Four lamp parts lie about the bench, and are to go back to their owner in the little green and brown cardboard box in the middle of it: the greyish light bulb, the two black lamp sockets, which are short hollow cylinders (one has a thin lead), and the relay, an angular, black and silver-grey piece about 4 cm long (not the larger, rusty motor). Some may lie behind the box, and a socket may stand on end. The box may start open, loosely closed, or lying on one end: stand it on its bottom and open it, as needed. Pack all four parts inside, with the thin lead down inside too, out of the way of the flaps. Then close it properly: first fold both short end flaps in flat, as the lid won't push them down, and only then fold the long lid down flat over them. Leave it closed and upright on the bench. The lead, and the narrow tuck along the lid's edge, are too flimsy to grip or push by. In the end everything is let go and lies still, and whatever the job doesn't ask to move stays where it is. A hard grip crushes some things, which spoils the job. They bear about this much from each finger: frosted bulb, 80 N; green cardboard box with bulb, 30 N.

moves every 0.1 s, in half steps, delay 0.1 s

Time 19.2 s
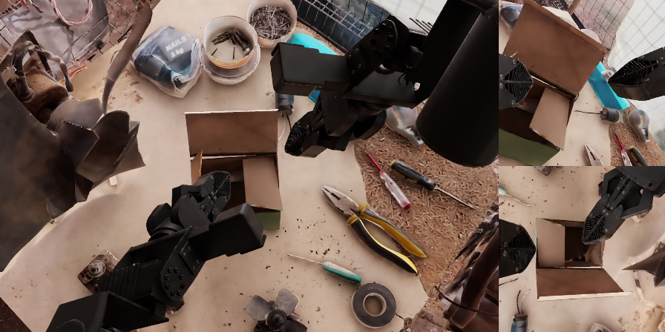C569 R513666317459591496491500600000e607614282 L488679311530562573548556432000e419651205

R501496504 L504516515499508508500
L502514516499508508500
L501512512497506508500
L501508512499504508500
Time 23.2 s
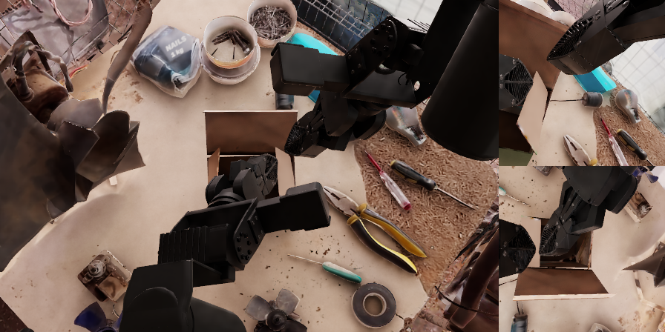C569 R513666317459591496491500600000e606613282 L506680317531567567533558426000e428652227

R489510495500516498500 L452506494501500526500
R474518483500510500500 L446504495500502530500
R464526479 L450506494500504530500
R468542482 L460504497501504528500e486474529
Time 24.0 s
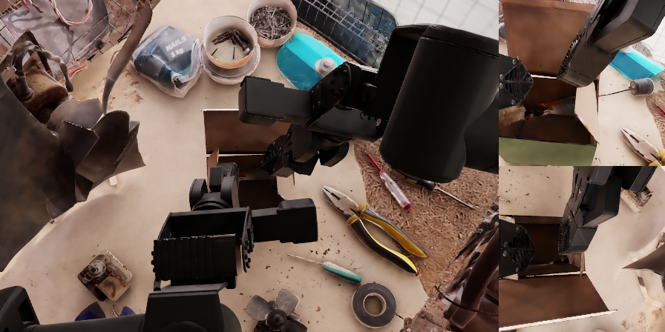C569 R504679315459591501499499600000e600620282 L491683315508575566510565425000e423642237

R527498495 L474490501e486514466
R536488500 L468498498
R532486502 L472494499
R518492500 L486494498
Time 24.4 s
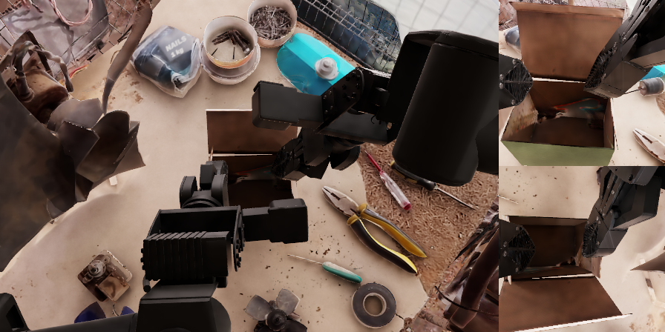C569 R509680314459591500499500600000e604620281 L486681315506575566507565425000e421643235

R514494500e518480498 L488496499e498518466
R518494498e522478499 L486498498e497524459
R524494505 L480506498
R512498499 L488500499
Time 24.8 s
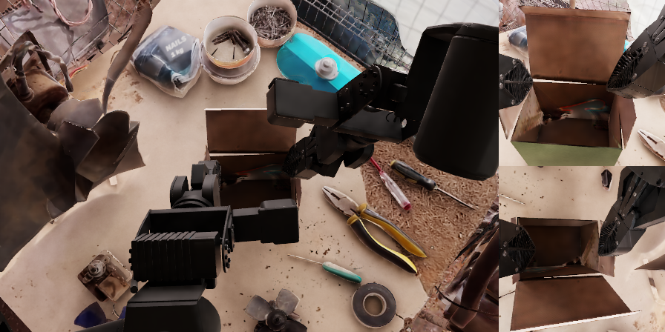C569 R513678315459591500499500600000e608617280 L484681315506575566507565425000e420645230

R508500497 L490498499
R510502497 L490500499e497512473
R514502498 L488502501e500514470
R517502496 L486504498
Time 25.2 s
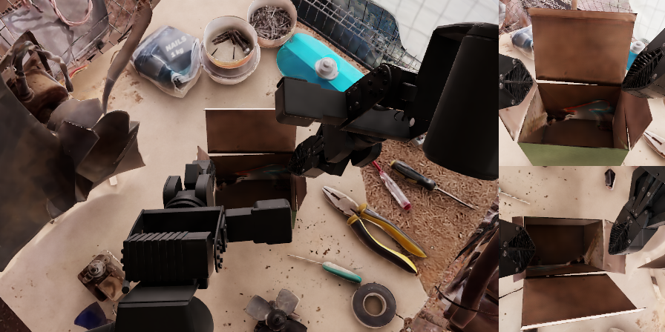C569 R515678315459591500499499600000e610616279 L482680315506575566507566425000e419646227

R513502496e514484498 L488502499
R506502497e508486501 L494500499
R503498504
hold
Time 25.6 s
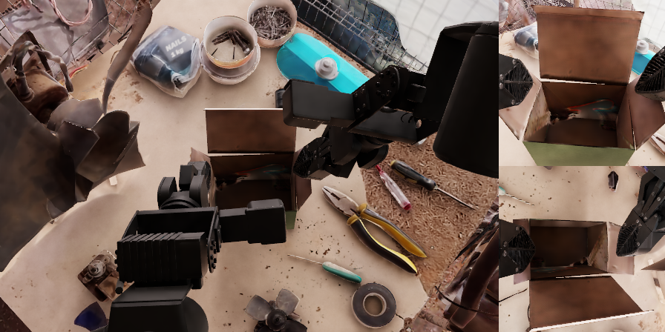C569 R517679314459591500499500600000e612614279 L480681314506575566508565425000e419646225

hold
hold
R521458507502496500514 L493474479511490491500
R541416513504490500512 L487448458520480482500
R550440538508488501532 L486474448519480480500
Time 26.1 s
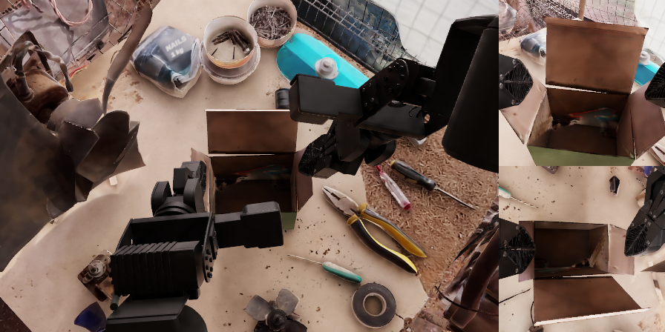C569 R520674315459591498496500600005e614611278 L478676312505570571514570430000e419647221

R552488549510486499526 L482502453514482484500e516536399
R554514539506488497518 L479514457510484487500e519534394
R544530534504492499517 L477514461510484485500
R538546535502494500513 L479510461512486485500
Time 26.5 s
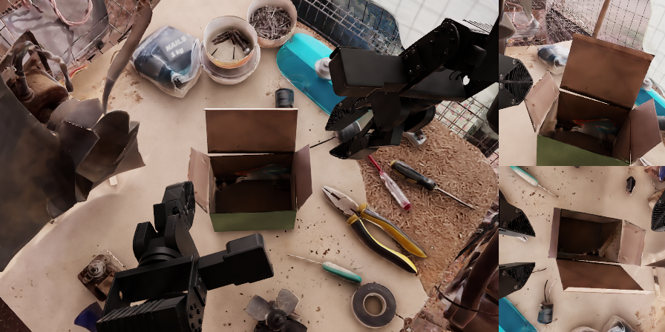C569 R529670323459591501486493599035e622604275 L474674305503560580531576442000e421653204

R540558531500494500508 L475508461512484487500e517506395
R528540518 L485510472505490493500e526508419
R526542517500496498508 L482514468505488489500
R525548527502492500508 L472504464514484486500
